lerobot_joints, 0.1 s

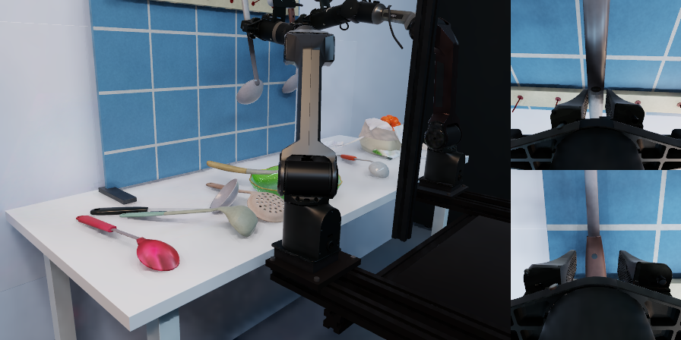R joints -5 98 -102 13 20 -12, 533 -328 449, 98 -2 -18, 2 100 0, 46. L joints -49 123 -121 -79 -45 83, 497 -57 439, 98 -8 18, 8 100 0, 24. Camera -402 839 358, 67 -69 -27, -72 -70 1
{"right_j1.pos": -5.2, "right_j2.pos": 98.3, "right_j3.pos": -101.8, "right_j4.pos": 12.6, "right_j5.pos": 20.0, "right_j6.pos": -11.8, "right_grip.pos": 46, "left_j1.pos": -48.6, "left_j2.pos": 122.6, "left_j3.pos": -121.4, "left_j4.pos": -78.5, "left_j5.pos": -45.3, "left_j6.pos": 82.5, "left_grip.pos": 24}

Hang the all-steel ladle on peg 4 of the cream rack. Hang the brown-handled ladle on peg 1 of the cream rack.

{"right_j1.pos": -5.6, "right_j2.pos": 92.9, "right_j3.pos": -96.7, "right_j4.pos": 13.0, "right_j5.pos": 19.8, "right_j6.pos": -12.1, "right_grip.pos": 46, "left_j1.pos": -47.9, "left_j2.pos": 123.9, "left_j3.pos": -123.3, "left_j4.pos": -79.3, "left_j5.pos": -44.5, "left_j6.pos": 83.5, "left_grip.pos": 0}
